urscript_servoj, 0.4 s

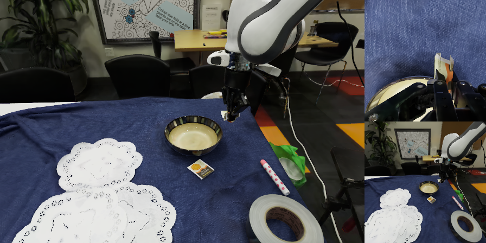R joints -25 24 1 -121 0 145 -62, 532 -230 114, 1 0 -100, -60 80 0, 10. Camera 502 354 479, 27 -78 -56, -95 -32 -2
servoj([-0.4367, 0.4114, 0.0246, -2.1124, 0.0040, 2.5228, -1.0818])
rq_move(227)

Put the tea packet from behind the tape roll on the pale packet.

servoj([-0.5722, 0.6443, -0.0035, -1.7365, 0.0057, 2.3681, -1.2717])
rq_move(255)
